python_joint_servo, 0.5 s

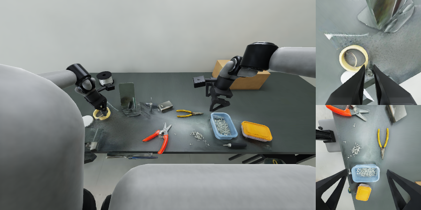R joints -66 65 -65 -125 12 50 -62, 440 -166 189, 2 15 -99, 100 -9 1, 89. L joints -52 62 -56 -89 32 54 -42, 497 359 83, 10 -11 -99, -64 -77 2, 19. Torso joints 567. Base. Camera 65 59 561, 69 1 -72, 0 -100 -1
right.servo_j([-1.144, 1.138, -1.126, -2.174, 0.214, 0.872, -1.089])
right.gripper.move(0.089)
left.servo_j([-0.903, 1.085, -0.972, -1.558, 0.566, 0.937, -0.725])
left.gripper.move(0.019)
torso.move(0.567)
base.move(0.000, 0.000, 0.000)

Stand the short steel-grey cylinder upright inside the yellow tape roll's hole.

left.servo_j([-0.873, 1.027, -0.929, -1.381, 0.450, 0.837, -0.815])
left.gripper.move(0.013)
base.move(0.000, 0.000, 0.002)
